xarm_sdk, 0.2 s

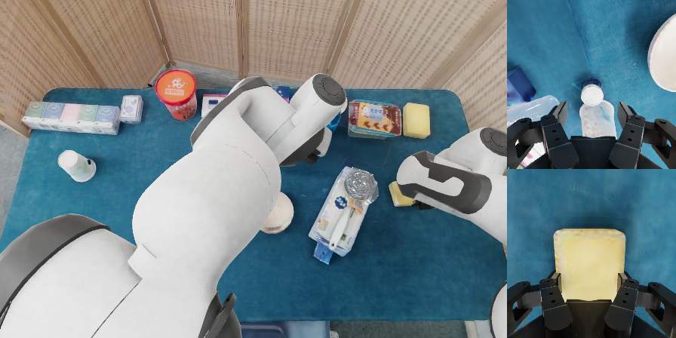R 553 -408 21, -1 0 -100, -97 -23 1, 55. L 582 12 100, 2 26 -97, -97 23 5, 60. Camera 243 21 854, 36 4 -93, 13 -99 1
right.set_servo_cartesian([552.6, -407.7, 20.6, 179.6, 0.1, -77.0])
right.set_gripper_position(554)
left.set_servo_cartesian([581.7, 11.8, 99.8, 177.3, 14.7, -104.2])
left.set_gripper_position(600)

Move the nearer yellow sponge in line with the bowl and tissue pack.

right.set_servo_cartesian([528.1, -406.9, 55.9, 179.8, 0.2, -77.0])
right.set_gripper_position(154)
left.set_servo_cartesian([581.7, 11.8, 99.8, 177.3, 14.7, -104.1])
